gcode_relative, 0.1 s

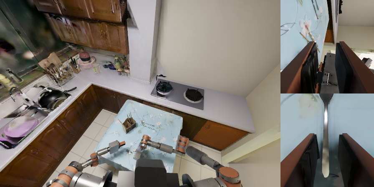R 299 84 59, 9 23 -97, 94 -34 0, 20. L 360 213 152, 48 -85 -21, 10 -18 98, 17. Camera -71 32 1318, 69 3 -72, 3 -100 0

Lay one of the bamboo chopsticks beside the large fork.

T1 G91 G1 X22.4 Y-19.5 Z0.4 A1.0 B-0.8 C0.8 S41.9
T2 G91 G1 X0.0 Y0.0 Z0.0 A0.0 B0.0 C0.0 S16.2
